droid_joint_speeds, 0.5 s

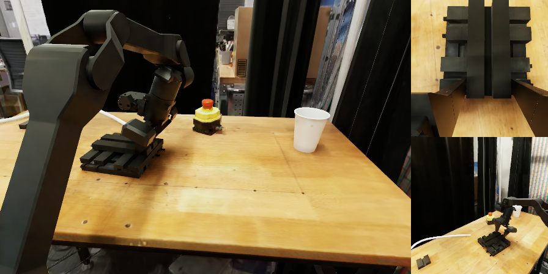R joints -3 127 114 -78 -24 -93, 429 50 50, 0 41 -91, 100 0 -1, 59. Camera -53 -216 325, 88 20 -43, 22 -97 1

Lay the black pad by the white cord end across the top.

[0.00, -0.01, -0.02, 0.02, 0.00, 0.00, 0.08]
